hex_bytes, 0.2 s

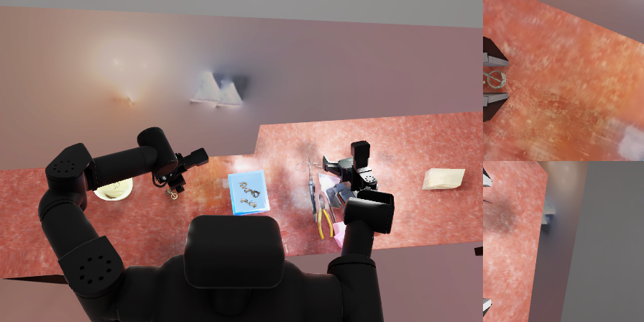R 339 1120 455, -18 57 80, 97 -2 23, 107. L -209 1247 379, 0 100 0, 47 0 -88, 31. Camera 1259, 1 94 35, 100 -1 0

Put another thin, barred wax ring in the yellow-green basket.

8008008008008008000008048057F0800800800C71
